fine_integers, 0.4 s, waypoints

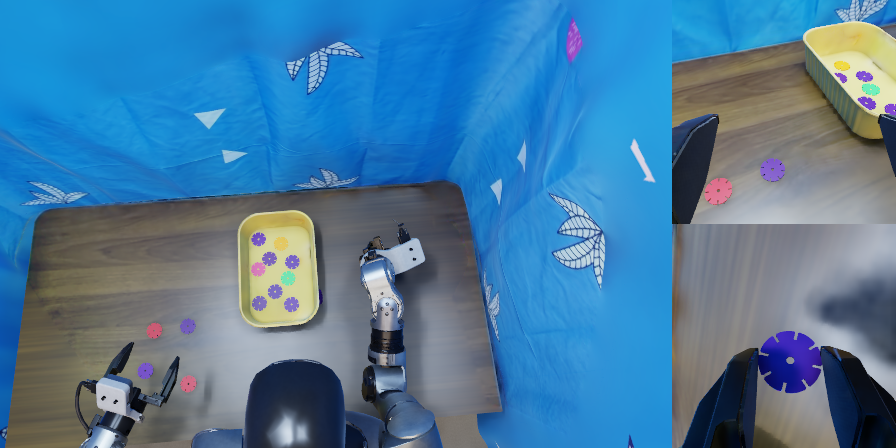R 358 -126 68, 52 -10 -85, -84 -27 -47, 30. L 155 285 180, 91 -32 -27, -33 -94 2, 82. Camera 75 -44 1091, 32 0 -95, -4 -100 -1
35751,-12646,6757,-22161,17220,-7134,2990,15505,28547,18016,23143,-3715,17457,8180

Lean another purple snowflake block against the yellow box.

38479,-2843,5509,-19874,15629,-299,2592,15506,28534,18027,23136,-3724,17459,8180
